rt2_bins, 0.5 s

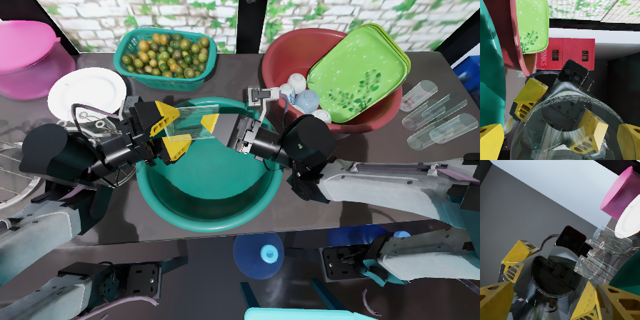R 287 57 246, 36 92 17, 50 -4 -87, 58. L 284 119 236, 41 -91 4, 3 5 100, 80. Camera 65 29 570, 39 -7 -92, -7 -100 4

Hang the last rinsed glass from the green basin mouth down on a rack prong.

0 128 128 128 128 128 128 129 128 128 128 128 128 128 40
